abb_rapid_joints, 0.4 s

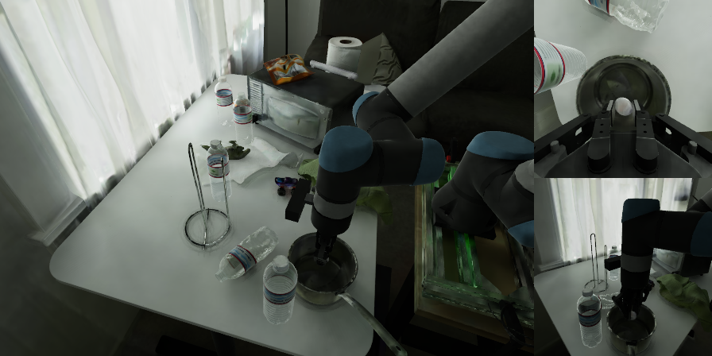R joints -156 -85 133 -139 -90 24, 311 284 108, 0 0 -100, -1 -100 0, 25. Camera 288 693 682, 26 -69 -67, -94 -35 0
MoveAbsJ [-156.0,-84.7,133.2,-138.8,-90.1,24.3], vmax, fine, tool0;
g_MoveTo 25.4;

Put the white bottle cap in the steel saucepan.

MoveAbsJ [-155.9,-80.6,134.9,-144.4,-90.0,24.5], vmax, fine, tool0;
g_MoveTo 0.2;
